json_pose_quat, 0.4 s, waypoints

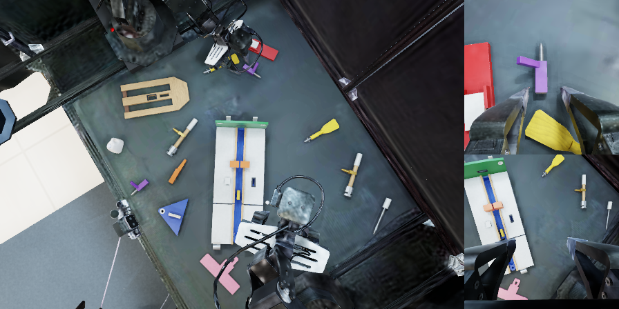R 44 -173 282, 40 16 -90, 64 -75 15, 65. L 204 230 17, 28 -60 -75, -90 -43 1, 34. Camera -4 -55 863, 5 8 -100, 85 -52 0
{"right": {"position": [0.044, -0.173, 0.282], "rotation": [0.002, -0.910, -0.351, -0.221], "gripper": 0.065}, "left": {"position": [0.204, 0.230, 0.017], "rotation": [0.190, 0.792, -0.500, 0.295], "gripper": 0.034}}

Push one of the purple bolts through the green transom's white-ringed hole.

{"right": {"rotation": [0.002, -0.910, -0.350, -0.220]}, "left": {"position": [0.210, 0.223, 0.012], "rotation": [0.192, 0.789, -0.499, 0.301]}}
